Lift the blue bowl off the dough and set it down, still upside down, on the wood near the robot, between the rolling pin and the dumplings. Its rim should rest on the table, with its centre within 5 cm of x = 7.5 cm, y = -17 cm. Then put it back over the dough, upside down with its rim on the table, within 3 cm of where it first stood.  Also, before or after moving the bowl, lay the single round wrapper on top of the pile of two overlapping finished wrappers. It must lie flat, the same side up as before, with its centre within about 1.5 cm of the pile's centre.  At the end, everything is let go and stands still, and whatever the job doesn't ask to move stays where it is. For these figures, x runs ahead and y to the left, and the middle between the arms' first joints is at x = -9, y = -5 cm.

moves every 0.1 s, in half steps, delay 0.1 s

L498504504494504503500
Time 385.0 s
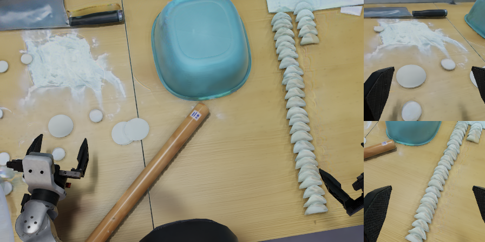C577 R568698281456558569586506550083e579692216 L446724296513531594599492489082e462714214

L495508507487508505500
L490518515473516511500
L486528518460522515500
L481534522450528518500
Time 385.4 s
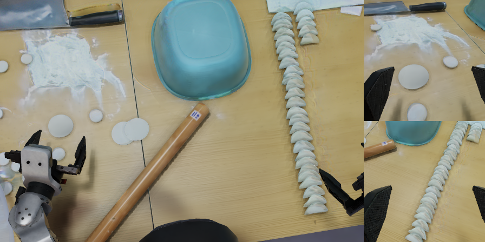C577 R568698281456558569586506550083e579692216 L445725298518541590598496482082e457712217

L480540520446528518500
L478542517446526518494
L478544514448524516494
L481536510458518513500
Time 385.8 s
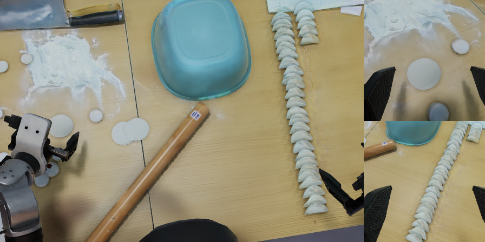C577 R568698281456558569586506550083e579692216 L443730303526567569593501464079e443705229

L483528504471510511500
L488516501483504506500
L488502501494500503500
L490494503
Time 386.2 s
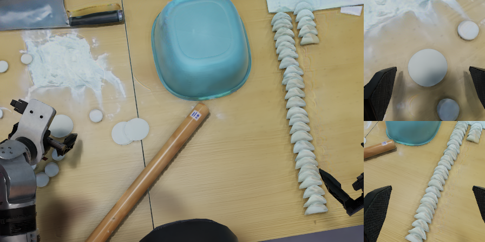C577 R568698281456558569586506550083e579692216 L442735303528579554590498456077e440699237

L489488505
L489488507
L489488507
L491490507
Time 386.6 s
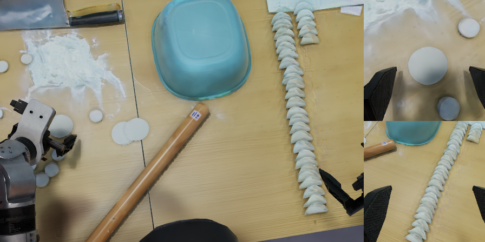C577 R568698281456558569586506550083e579692216 L441735303528580553590499456077e439699237

L494494503
L496496502
L498496502
hold
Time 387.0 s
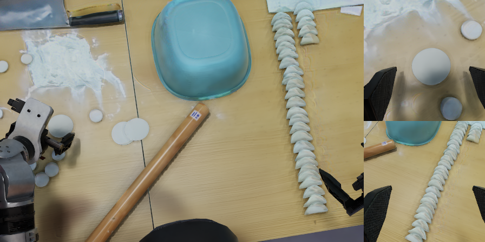C577 R568698281456558569586506550083e579692216 L440734304527580554590499457077e439699237

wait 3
L500508500
L498518500
L498530500500500500493
L500538498500500498493
L500532498
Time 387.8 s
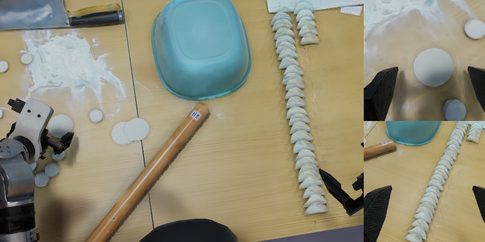C577 R568698281456558569586506550083e579692216 L440737304527579555590499457072e440699237

L500524498
L500514498
L502510496
L502508496
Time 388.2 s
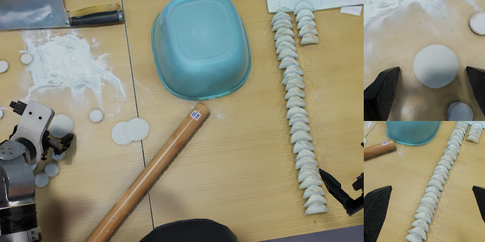C577 R568698281456558569586506550083e579692216 L440739304527579555590499457071e441700237

L502508496
L502508496
L502508496
L502506498
L502504498
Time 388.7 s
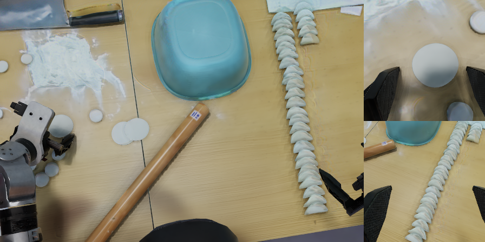C577 R568698281456558569586506550083e579692216 L440740304527579555590499457071e441701237

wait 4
L502502500
hold
hold
hold
L500514500
L500518500
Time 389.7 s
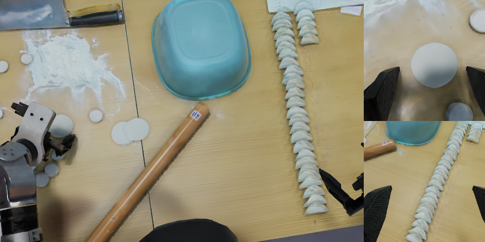C577 R568698281456558569586506550083e579692216 L440741304527579555590499457071e441701237

L498518500
L499516494498498502500
L499516492498496504500
L499514490498496504500
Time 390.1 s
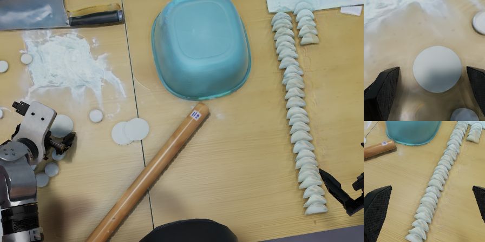C577 R568698281456558569586506550083e579692216 L440741305527577557590502456070e442701237

L499516490494496501500
L501518490492498497500
L501518490493498495472
L499518490493498495472
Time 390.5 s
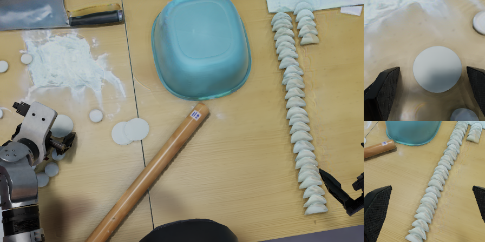C577 R568698281456558569586506550083e579692216 L440741305527577558590502455064e442701236

L495518489492496497484
L497518490492496497492
L497516488492496497492
L497518488492496497492
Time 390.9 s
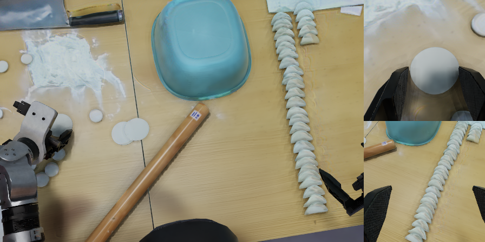C577 R568698281456558569586506550083e579692216 L440741306528577558589502455051e442701237

L497516488492496497490
L497518488490496497490
L498518486490496497490
L498518486492496499490
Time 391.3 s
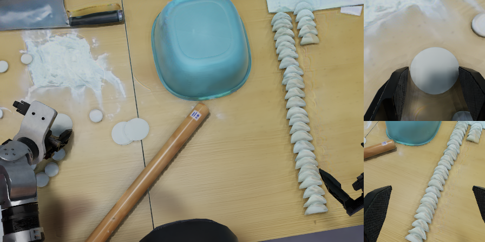C577 R568698281456558569586506550083e579692216 L440741306528577558589501455051e442701237

L500500500500500500490
hold
hold
hold
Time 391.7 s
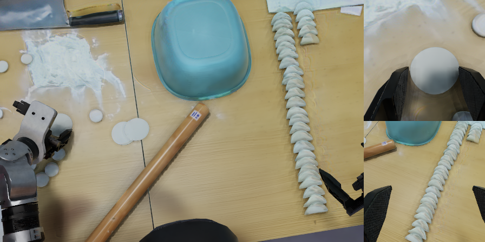C577 R568698281456558569586506550083e579692216 L440741306528577558589501455051e442701237

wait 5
L500496498
L500492498
L506476497500504500490
L517460496502508500490
L537450492504516500490
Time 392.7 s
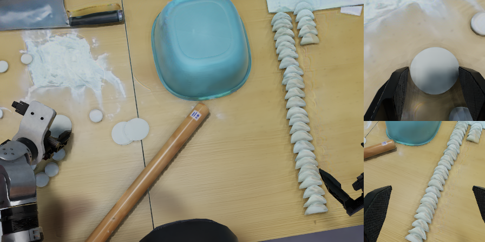C577 R568698281456558569586506550083e579692216 L440740305528578556589500455051e441701237

L556452489502522500490
L572464484502526500490
L581474481502528500490
L583482480504530498490
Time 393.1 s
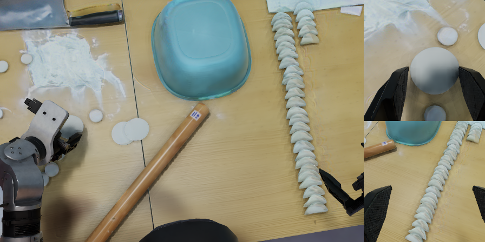C577 R568698281456558569586506550083e579692216 L449733302534578552583501445051e440700236

L583486480504530498490
L564490485504522498490
L548492490502516498490
L525494495502510498490
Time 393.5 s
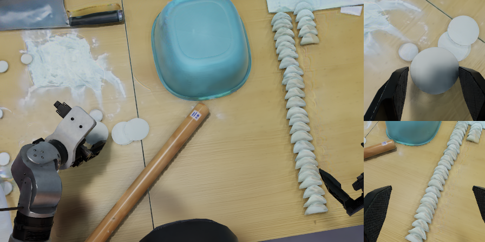C577 R568698281456558569586506550083e579692216 L462732299542578547574500433051e441701235

L514494500
L508492503
L506492503
L506492503
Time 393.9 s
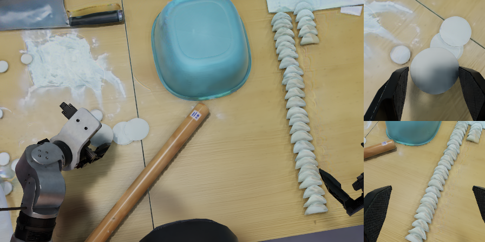C577 R568698281456558569586506550083e579692216 L463732298543578546573500432051e441701235

L505492505
L504494502
L502496502
L500496502
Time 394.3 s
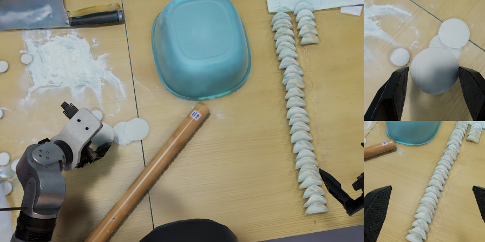C577 R568698281456558569586506550083e579692216 L464731298544577546572501431051e441701235

hold
hold
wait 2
L508502503
L516506504
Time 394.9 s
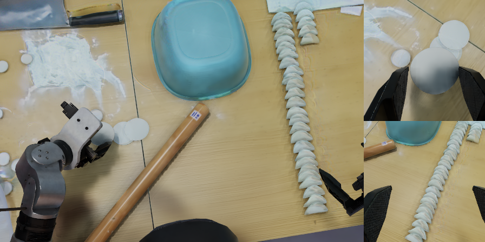C577 R568698281456558569586506550083e579692216 L464731299544577547572501431051e441702235

L531512508
L545516511
L553518514502498504490
L555520513
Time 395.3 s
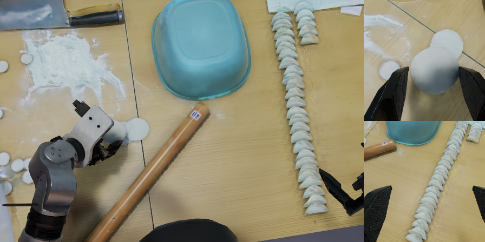C577 R568698281456558569586506550083e579692216 L470733300545576547572500431051e444704237

L547522512
L539522511
L523524509
L513524506
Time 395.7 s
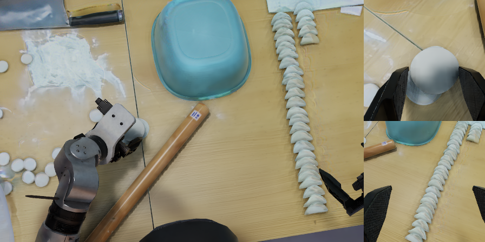C577 R568698281456558569586506550083e579692216 L479736302544576547573500431051e449706239

L505518505
L505512505
L504508502
L504506500
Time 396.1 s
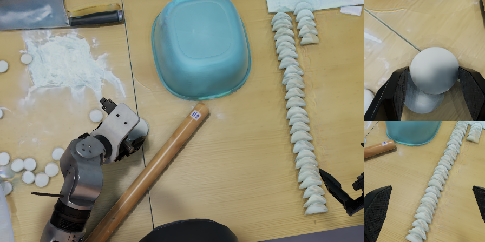C577 R568698281456558569586506550083e579692216 L479739303544576547573501432051e451707240

L504504500
L504502498
L504502498
L504502498
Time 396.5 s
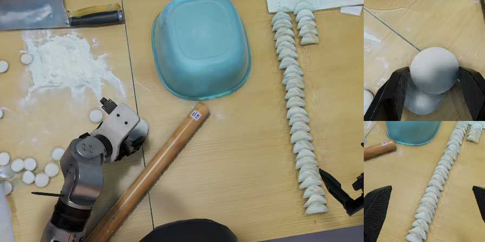C577 R568698281456558569586506550083e579692216 L480739303544577547573501431051e451707240

hold
hold
hold
hold
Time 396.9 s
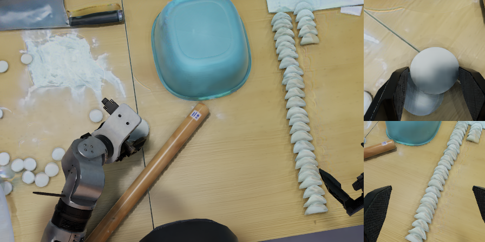C577 R568698281456558569586506550083e579692217 L480739303543577547572502431051e451707240

hold
R497502512 L500500500500500500507
R491504525502500502500
R482508552501500506500 L500500500500500500514
R473514571501500510500 L500500500500500500510
R468518585501500512500 L500496500500500500511
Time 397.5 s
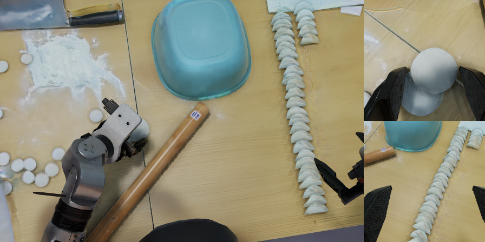C577 R566698288454555570586507551083e579693222 L480739303543577547572502431059e451707240

R467524589501500512500 L498492500500500500505
R469526593499500510500 L498476500503496494509
R469526593501500510500 L498462500505490489507
R467524595501500510500 L502450504515476478509
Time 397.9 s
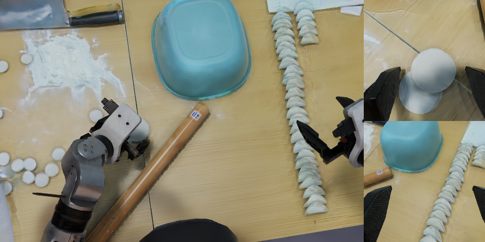C577 R559701304449549571585514552083e578697237 L480737303543576549573502432070e452708239

R467522595503500510500 L505450507520466470506
R467520593503500508500 L507450513526460469506
R467520589503500508500 L502450516528456471500
R474514569503500506500 L501462512521466476500
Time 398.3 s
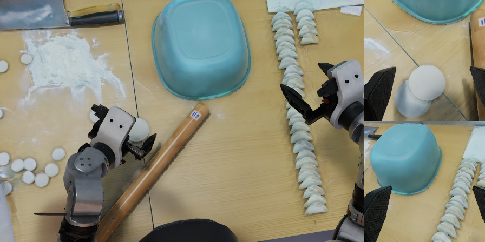C577 R554704321446544572584519551083e574698249 L482729304544561565585494448079e458712235

R480510550 L497472510516474486500
R489502527 L495486505509488495500
R492494513 L500494502504496498500
R493490505
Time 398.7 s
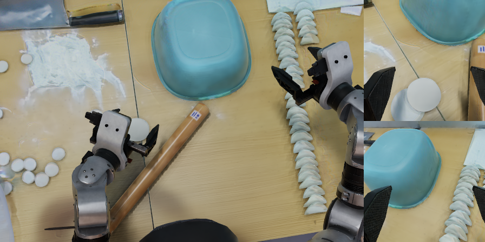C577 R552708329446543572584522550083e571698255 L482725306539552576591490460080e465714231

R493486505506496499500
R491486505 L504500498
R491488505 L504502498
R496488503 L504502498
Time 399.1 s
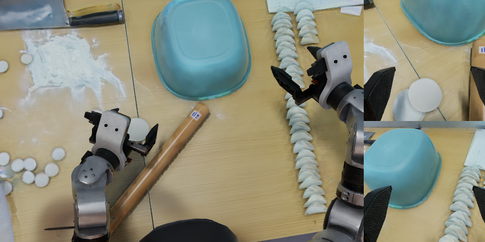C577 R551708329445543572583521551083e571698255 L482725306538551577591490461080e465714231

R496490503 L504502498
R498494502 L504502498
R500496502
hold
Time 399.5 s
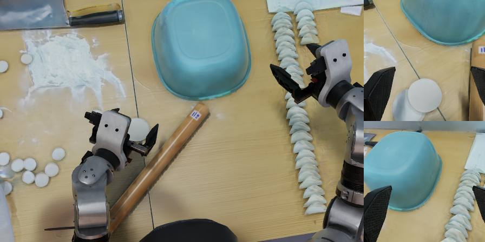C577 R551706329445542572583520552083e571698256 L482725306539551577591491460080e465714231

hold
hold
L502498502502500498500e500500500
L510496513504502497500e501500506
L525490527509504493500e502498514
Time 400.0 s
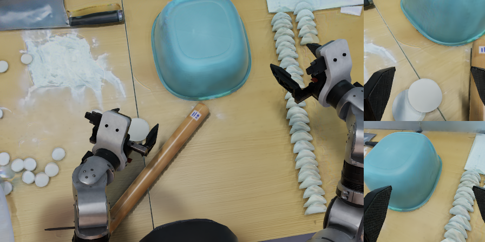C577 R551706329445541572583520552083e571698256 L482725306539551577591491460080e465714231

L537480541511504489500e503496527
L550470552516502484500e504492533
L555464561517500478500e505490539
L557458565517496472500e507488541
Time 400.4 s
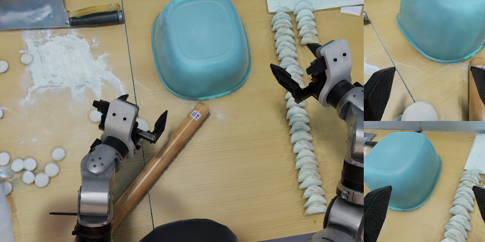C577 R551706330445542572583520552083e571698256 L487722313542543580591489459080e465713235

L552456569514490467500e509486545
L542456567510484463500e509482545
L532460568505478460500e509480545
L518466567499470458500e511478546
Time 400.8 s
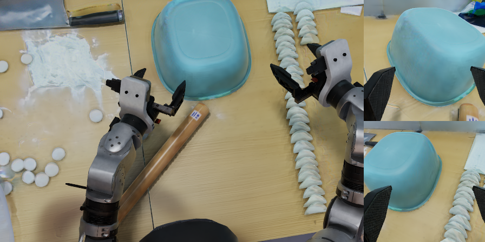C577 R551706330445542572583520552083e571698256 L495715326541529586590476465080e466711243

L507476563493466459500e511476544
L493488556487464460500e511476540
L486498549482464466500e510476537
L481506540479464469500e510478531
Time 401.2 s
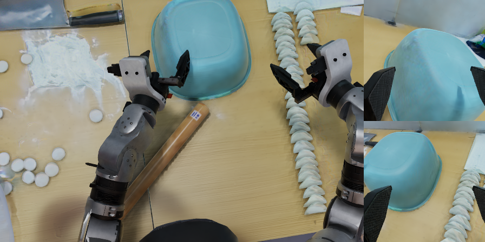C577 R551706330445542572583520552083e571698256 L495713336528526592588455486080e468707250

L482508530481468476500e509480527
L485508522484476480500e508484521
L492500515491486487500e504488515
L499494508497494494500e503494508
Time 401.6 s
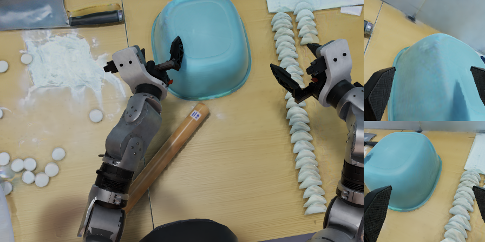C577 R551706330445542572583520552083e571698256 L492716341515535593582444508080e469704254

L503486506
L505482507
L505482507
L505484505
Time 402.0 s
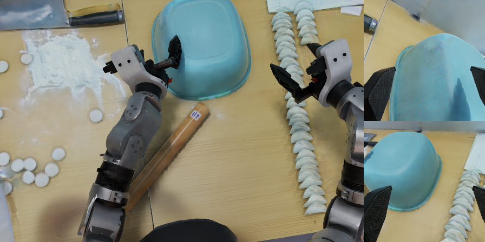C577 R551706330445542572583520552083e571698256 L491717341513536592581443511080e469704255

L503488504
L502490502
L500494502
hold
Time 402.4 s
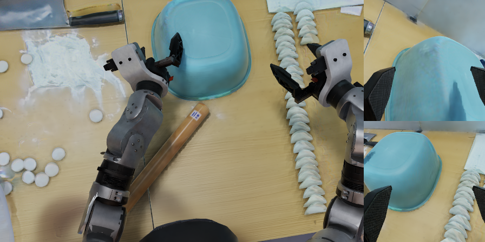C577 R551706330445542572583520552083e570698256 L492715342514535593581442510080e469703255

hold
R495500505500502504500e496502503
R484504520499506512500e489502511
R469510541497512524500e477504521
R449516554494516536500e466506530
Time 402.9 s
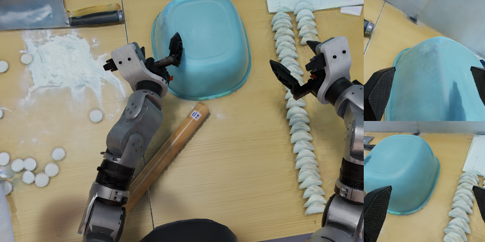C577 R550706332446540574584522549083e569698258 L492715342514535593581442510080e469703255

R440520563491520541500e458504535
R434526565485524543500e455500539
R434532561479524540500e453496537
R438534549478524536500e456494533
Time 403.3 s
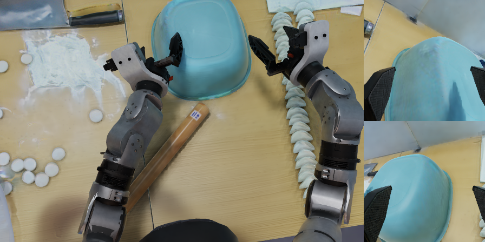C577 R540710344448532579582543536083e562698264 L492715342514535593581442510080e469703255

R448532534479520528500e465494526
R461522520484514518500e476496515
R477510509491504509500e487496509
R484502502497500506500
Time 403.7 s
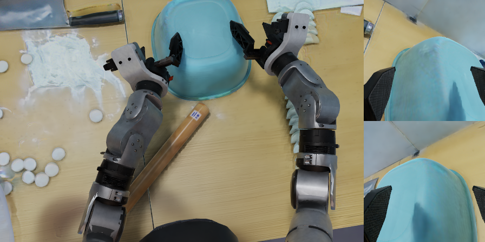C577 R533715350454535582579558521083e557697268 L492715342514535593581442510080e469703255

R488498501
R488494501
R490494499
R490494499
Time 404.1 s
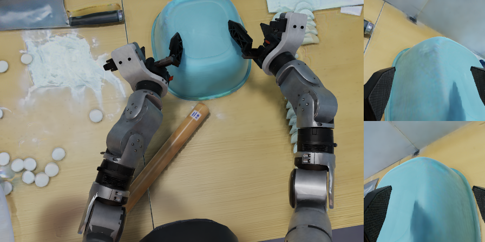C577 R532715350453535581578559520083e556697268 L492715342514535593581442510080e469703255

R492494499
R494498499
R496498500
R496498500
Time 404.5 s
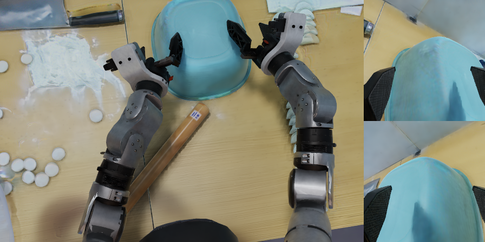C577 R532715350453534581578559520083e556697268 L492715342514535593581442510080e469703255

hold
hold
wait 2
R496508502 L508506503
R492514501 L511510505
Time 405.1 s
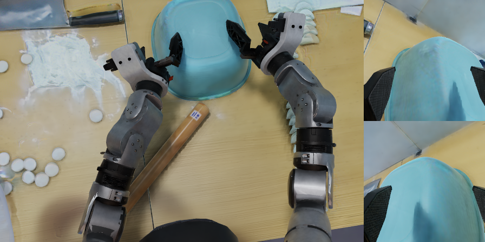C577 R531715350453534581578560520083e556698268 L492715342514535593581442509080e469703256

R486528500 L521522511
R484538500 L527530513
R482536498 L527530513
R484530498 L523528511502498502500
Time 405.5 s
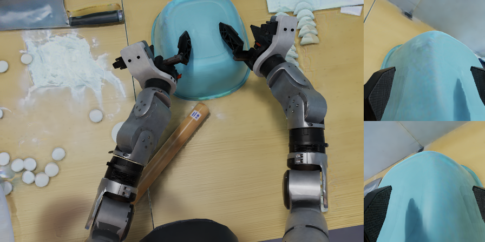C577 R528718350452533581576561521083e554698268 L496718344515534593580441509080e473702257

R484518496 L519518506
R485516494 L520512504
R489510495 L516504504
R487508494 L518504502
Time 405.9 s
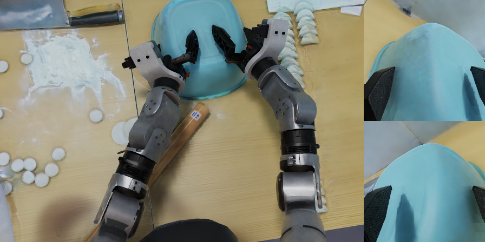C577 R525720350453533582577560520083e552700268 L499720345513534593580441510080e476700259

R487508494 L518504498
R487508492 L517504496
R489508493498494498500 L517502496
R489508493498494500500 L517504496
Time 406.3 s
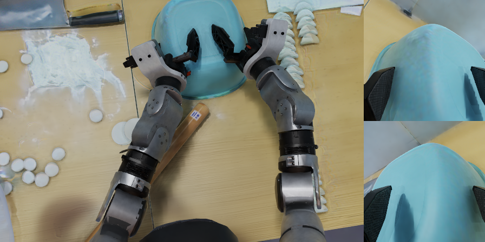C577 R525720350454533583578559519083e551700267 L499720346511533594580442511080e477699259

R489508493498494500500 L517504496
R489508495 L517504496
R489508495 L517504496
R491508495 L515502496
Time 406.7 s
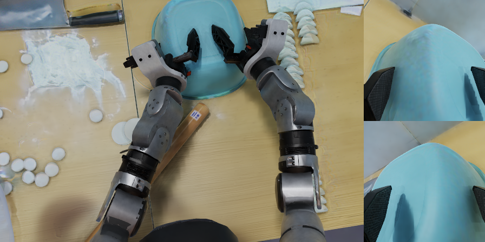C577 R525720350454533582578559520083e551700267 L499720346511533594580442511081e477699259

R491506495 L512502497
R491504495 L512502497
R491504495 L510502497
R491504495 L512502497
R491504495 L512502497
R491504495 L512502497
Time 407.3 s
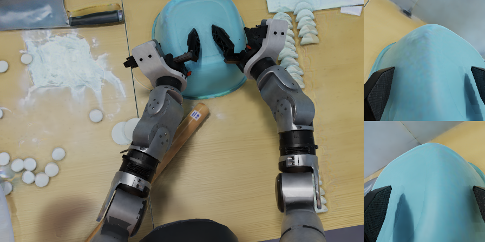C577 R525720350454533582578559520083e551700267 L500720346511533594581442511081e478699259

R491504495 L512502497
R485504494 L518502498
R485504494 L520502498
R487502494 L521500496
